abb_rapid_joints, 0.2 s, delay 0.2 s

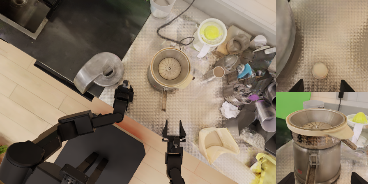R joints -32 67 65 -117 -64 -20 -9, 432 -237 271, 87 48 -13, 48 -87 0, 59. L joints 21 2 -47 75 13 65 -47, 481 61 47, 66 23 -71, 33 -95 0, 39. Camera 386 -72 1392, 7 4 -100, 52 -86 0
T_ROB_R: MoveAbsJ [-32.2,67.4,64.5,-117.1,-63.9,-19.6,-9.4], vmax, fine, tool0;
T_ROB_R: g_MoveTo 59.2;
T_ROB_L: MoveAbsJ [21.5,1.9,-46.9,74.6,12.6,64.6,-47.4], vmax, fine, tool0;
T_ROB_L: g_MoveTo 38.8;

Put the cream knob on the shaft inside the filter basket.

T_ROB_R: g_MoveTo 59.6;
T_ROB_L: MoveAbsJ [22.2,2.4,-44.7,70.6,17.6,62.8,-42.4], vmax, fine, tool0;
T_ROB_L: g_MoveTo 39.6;
